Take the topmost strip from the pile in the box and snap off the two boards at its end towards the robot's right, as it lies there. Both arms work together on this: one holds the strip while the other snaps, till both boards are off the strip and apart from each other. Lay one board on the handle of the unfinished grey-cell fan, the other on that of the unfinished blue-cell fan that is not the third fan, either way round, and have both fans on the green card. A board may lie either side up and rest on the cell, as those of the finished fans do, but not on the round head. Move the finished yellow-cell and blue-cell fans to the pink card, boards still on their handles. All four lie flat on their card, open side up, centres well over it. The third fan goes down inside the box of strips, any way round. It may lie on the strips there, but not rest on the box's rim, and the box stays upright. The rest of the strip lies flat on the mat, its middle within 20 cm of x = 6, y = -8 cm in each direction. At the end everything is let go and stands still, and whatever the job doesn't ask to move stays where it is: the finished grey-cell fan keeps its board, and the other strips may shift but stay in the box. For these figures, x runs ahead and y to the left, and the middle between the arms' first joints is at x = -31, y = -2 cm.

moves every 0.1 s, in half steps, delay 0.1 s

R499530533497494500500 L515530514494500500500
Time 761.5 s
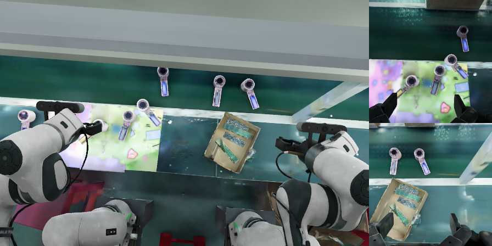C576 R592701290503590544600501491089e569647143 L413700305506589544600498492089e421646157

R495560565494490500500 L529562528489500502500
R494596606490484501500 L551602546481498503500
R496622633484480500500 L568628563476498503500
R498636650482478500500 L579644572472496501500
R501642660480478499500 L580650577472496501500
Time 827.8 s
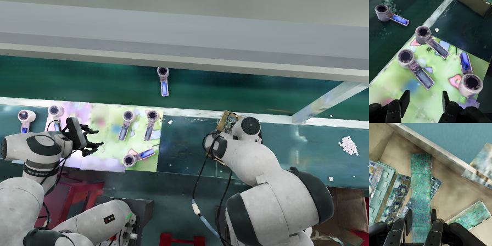C576 R559792306502600504510503401034e548632240 L407753301552582525543500410055e422620209

R496494495
R496496498
hold
R498500501498500501488
R500502500498500501488
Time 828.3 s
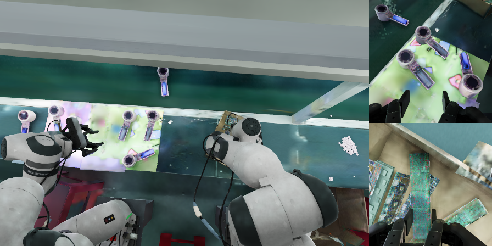C576 R558791305501600504509504400032e549631239 L407753301552582525543500410055e422620209

R500502500497500500492
hold
hold
hold
hold
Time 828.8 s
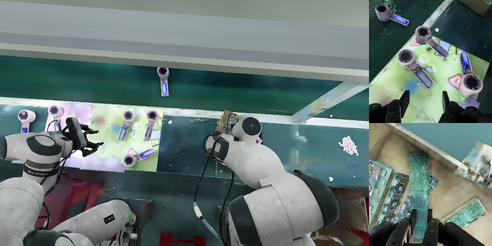C576 R558791305501600503509503400022e549631239 L407753301552582525543500410055e422620209

hold
R500502503
R500502503
R500502503502500499478
R500502503502500499478
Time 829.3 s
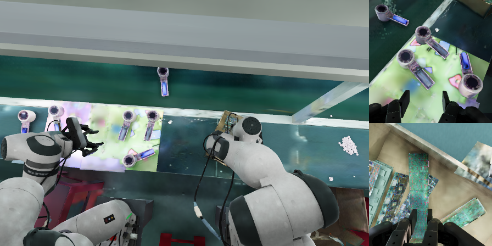C576 R558791305501600503509503400020e549631239 L407753301552582525543500410055e422620209

R501502504502500499482
R501502504502500499492
R501502504
R503502503
R503504503
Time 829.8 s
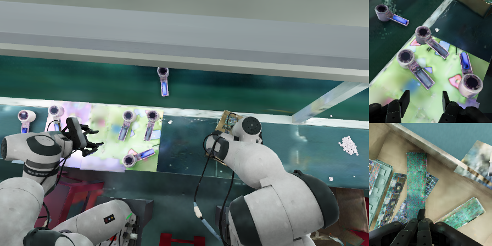C576 R558791305501600503509503400000e549631239 L407753301552582525543500410055e422620209

R503504503
R503502503
R503502503
R503502503
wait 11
R503498500
R503494500
R503490500500500500514
R503486500
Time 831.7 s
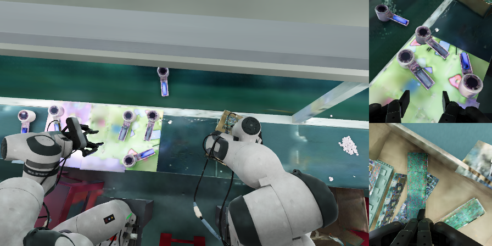C576 R558791305501600503509503400002e549631239 L407753301552582525543500410055e422620209

R500486503500502500520
R498488504498506501511
R494490508498508501527
R492490509498508501518
R494492505498504501518
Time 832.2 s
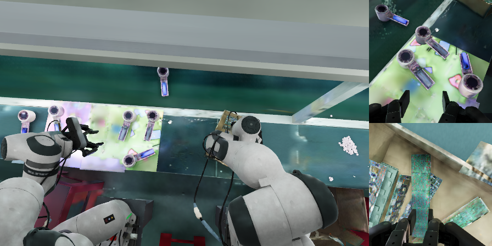C576 R558790307502600505506505400029e549631239 L407753301552582525543500410055e422620209

R496494498496502501508
R498496494
R499496493
R499496493
R498494491
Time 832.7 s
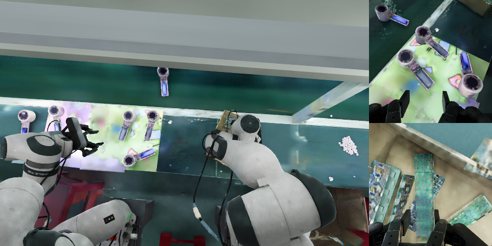C576 R558790309503600505504505400042e548632239 L407753301552582525543500410055e422620209

R496494493
R495496494
R495496494
R496496495
R497496497
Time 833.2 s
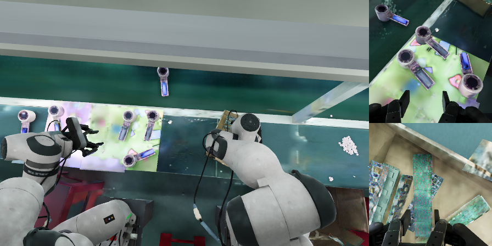C576 R558789308503600503504503400042e548631239 L407753301552582525543500410055e422620209

R496496498
R496496498
R497496500
R499496498
hold
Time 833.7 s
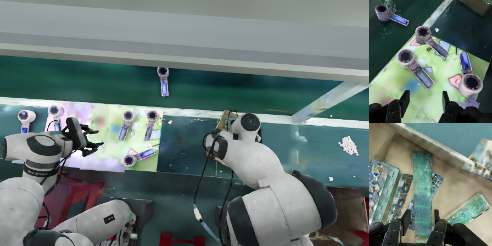C576 R558789308502600503504503400042e548631238 L407753301552582525543500410055e422620209

hold
R502500496
R502502496
R502502496
R502502496
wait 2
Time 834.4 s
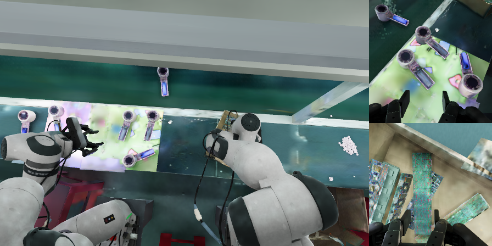C576 R558789308502600503504503400042e549631238 L407753301552582525543500410055e422620209

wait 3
R500502506
R499506508
R501510507
R501516507
R501520507
R501522510
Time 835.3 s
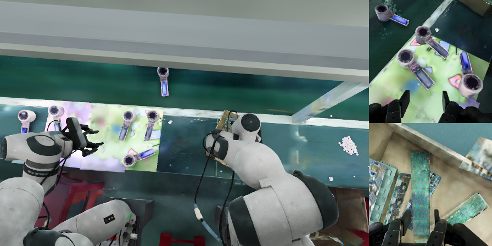C576 R557789307501600502504502400042e549631239 L407753301552582525543500410055e422620209

R503522513
R507522515
R509520516
R509518516505498496500
R507516518505498496500
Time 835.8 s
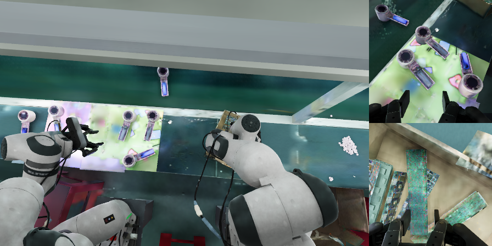C576 R557791306500600502503502400042e549632240 L407753301552582525543500410055e422620209

R507516518
R507514515
R505512512
R502506509
R501502504
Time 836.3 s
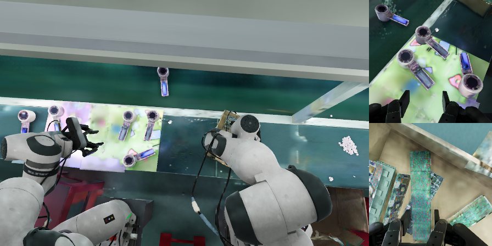C576 R558792308501600503504503400042e547633241 L407753301552582525543500410055e422620209

R501502504
R501502504
R501502504
R501502504
R501502504500500500495
R501502504500500500495
R501502504500500500492
R500502500499500498495
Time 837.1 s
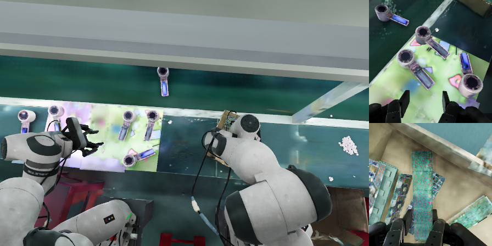C576 R558792308501600504504504400036e547633242 L407753301552582525543500410055e422620209

R502502499499500498492
R500504494
R500504494499500498491
R501504492497500500494
R501504492497500500472
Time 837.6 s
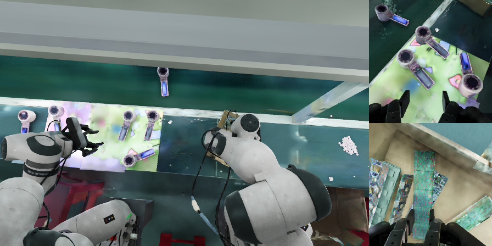C576 R557792309501600505504504400028e547633242 L407753301552582525543500410055e422620209

R501504492497500500472
R501504492497500500472
R501504492
R501504492
R501504492
R501504492
R501504492
R501504492
R501504492
R499498490
R495494488
R492488488
R488482486
R484472485
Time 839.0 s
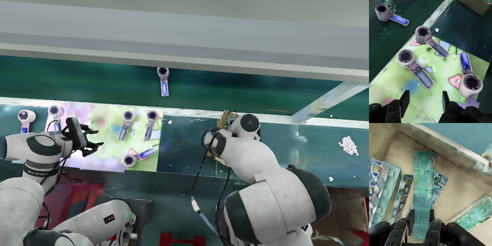C576 R557792310502600505505504400028e547633241 L407753301552582525543500410055e422620209

R481464482
R479458479
R475452474
R472446471498504507490
R471442470498504507490
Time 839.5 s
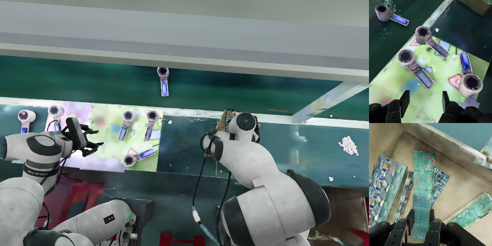C576 R556789310505600505506505400028e546632238 L407753301552582525543500410055e422620209

R471438467497504508490
R471436467495504510490
R471436467495504510490
R471436467495504510490
R473436465496504511490
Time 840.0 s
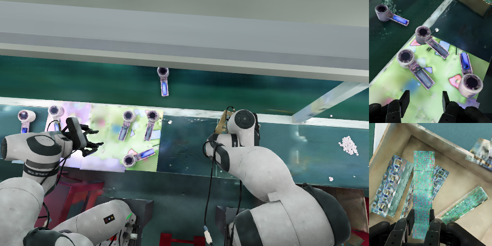C576 R554780311507600506506505400028e553627231 L407753301552582525543500410055e422620209

R471438464495504512490
R470440462493504514490
R469440461493504514490
R473456463494502511490
R478470466495502510490
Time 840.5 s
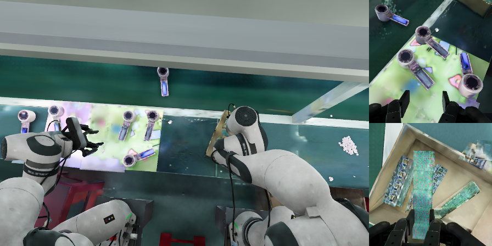C576 R552770311506600506505506400028e566623225 L407753301552582525543500410055e422620209

R484484469495502510490
R489492469495502507490
R492496470494502505490
R494498471494502505490
R492496475497502505490
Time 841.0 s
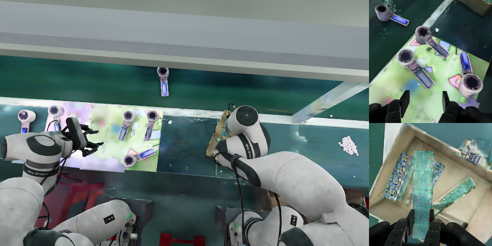C576 R551767309504600505505505400028e572622223 L407753301552582525543500410055e422620209

R491494484
R491494489
R493496495
hold
hold
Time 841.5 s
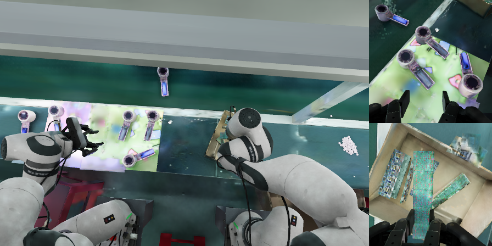C576 R550767306501600504504504400028e576622221 L407753301552582525543500410055e422620209

R501504504
R503504503
R504504505
R505504506
R505504506
R504504505
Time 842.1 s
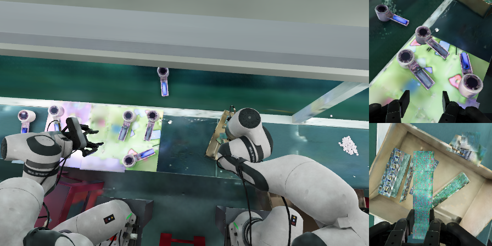C576 R550767306501600504504503400028e577622221 L407753301552582525543500410055e422620209

R502502506
R501500507
R501498507
R498498507
R498498504
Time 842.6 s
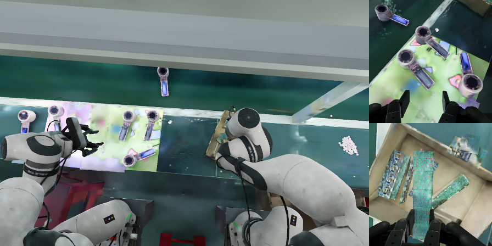C576 R550767306502600503504503400028e576622221 L407753301552582525543500410055e422620209

hold
hold
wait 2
R464498505498496501490
R431498506498492501490
R399496511497486500490
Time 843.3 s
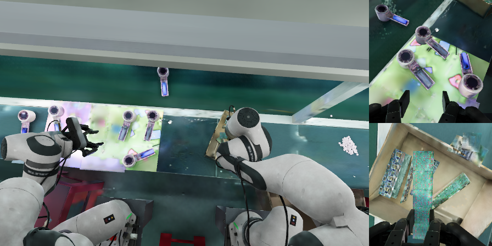C576 R548767307501600504504504400028e574622221 L407753301552582525543500410055e422620209

R381498513497482497490
R377500514498480494490
R380502514496480493490
R383502514493480492490
R384502516493480492490
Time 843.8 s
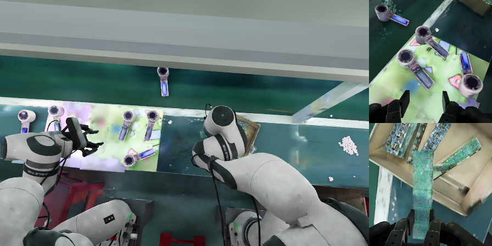C576 R524765308499600504513504401028e561623223 L407753301552582525543500410055e422620209

R384502519493480492490
R384502519495480494490
R387520519493480495490
R391536518493482495490
R419572517493484495490
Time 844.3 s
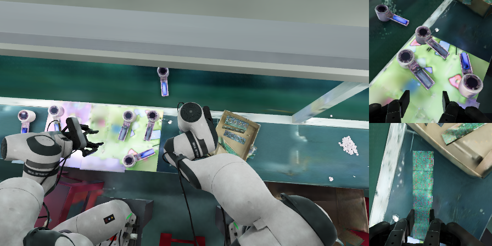C576 R500766310500600503523503403028e544628225 L407753301552582525543500410055e422620209

R446604517495488494490e402566548
R478628517495492494490e411572559
R497638521497496497490
R504616520
R504592520
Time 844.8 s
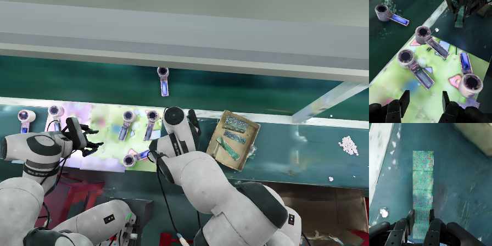C576 R491784310502600501528500404028e528638230 L407753301552582525543500410055e422620209

R497556518
R493530517
R492510515
R496508514
R499508511
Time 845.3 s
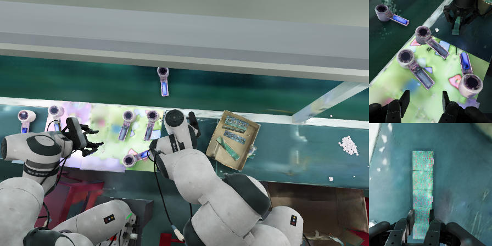C576 R492793311503600501528500404027e522644235 L407753301552582525543500410055e422620209

R499508511
R501508510
R501508510
R501508510
R501508507
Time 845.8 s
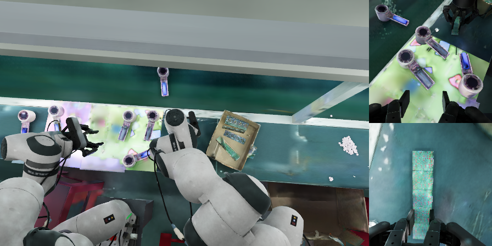C576 R491793311502600500529500404027e523644235 L407753301552582525543500410055e422620209

R502508506
R503508503
R503508503
R503508503
R503504503500498500516
R503502503500498500516
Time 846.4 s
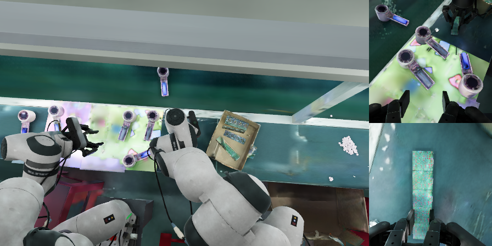C576 R491793312502600500529500404027e523644236 L407753301552582525543500410055e422620209

R503498503500498500516
R503494503500500500509
R515478505
R528466508497502503500
R553464515
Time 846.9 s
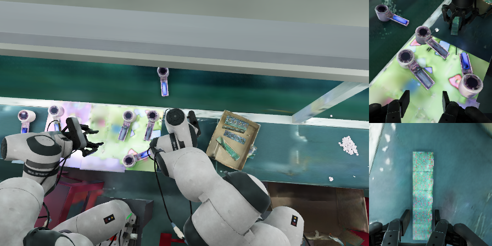C576 R492794312502600501529500404044e523644236 L407753301552582525543500410055e422620209

R573464516
R587468512
R595474505495500504500
R591476501495500504500
R585478498
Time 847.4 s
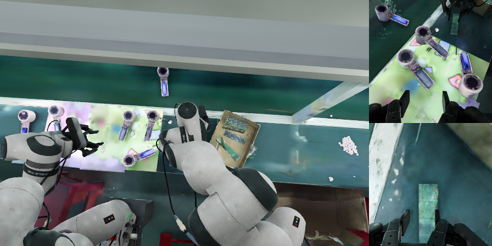C576 R504793318502600500528500404044e526643239 L407753301552582525543500410055e422620209

R557478493
R532478488
R510476484
R501478483
R500478484
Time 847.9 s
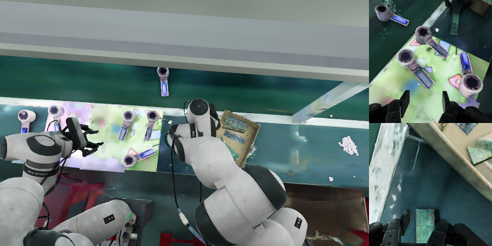C576 R513792319502600499527499404044e530642241 L407753301552582525543500410055e422620209

R499484487
R501490492
R503498497
R504502502
R504506505
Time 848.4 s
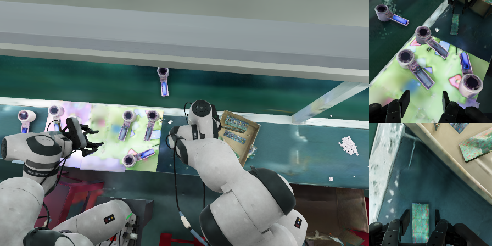C576 R513789317499600499528499404044e533639239 L407753301552582525543500410055e422620209

R502506506
R502506506
R502506506
R501506504
R500506506
R500506506
R500504506
R500502506
R497500505
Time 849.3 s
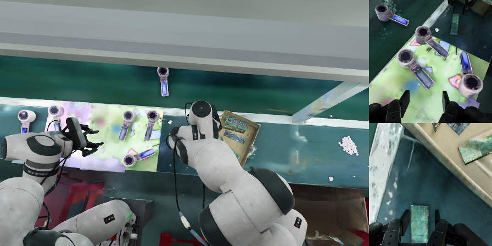C576 R513790317500600499528499404044e532639239 L407753301552582525543500410055e422620209

R497500505
R497500503
hold
hold
hold
